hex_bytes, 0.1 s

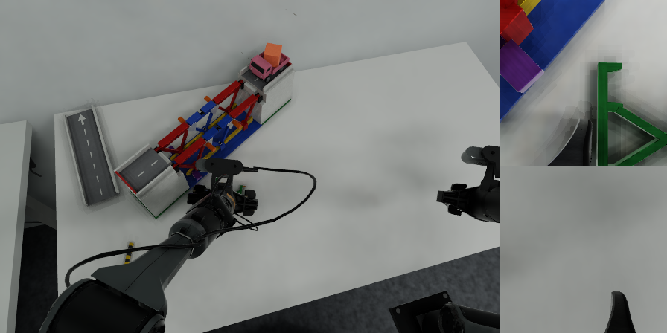R 405 614 220, 7 91 40, 99 0 -17, 43. L -53 725 269, 6 87 49, 99 -1 -11, 81. Camera 740, 0 90 43, 100 0 0

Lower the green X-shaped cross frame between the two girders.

8008008008008008008E98028007FC8008008002E5
